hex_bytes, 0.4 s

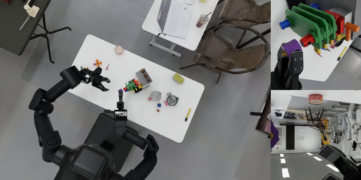R -113 1192 96, 0 -1 100, -1 -100 -1, 33. L -203 1147 141, 76 56 -33, -6 -44 -89, 68. Camera 1383, 0 100 10, 100 0 0

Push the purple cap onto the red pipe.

7AE7FD82F800800800CAE8008008008008008005B0
